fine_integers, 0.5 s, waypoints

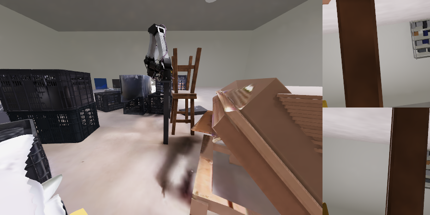R 2 -117 593, -91 7 -40, -1 -99 -15, 74. L -18 125 619, -93 -14 -33, 11 -99 13, 73. Camera -48 1111 545, 11 -96 -26, -99 -11 0
155,-11659,59309,-25167,-1099,16409,7395,-1837,12479,61927,24340,228,-17109,7316

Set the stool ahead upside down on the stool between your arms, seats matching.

2251,-13669,59548,-26826,-1415,15941,7389,370,13894,61992,25992,215,-16173,7375
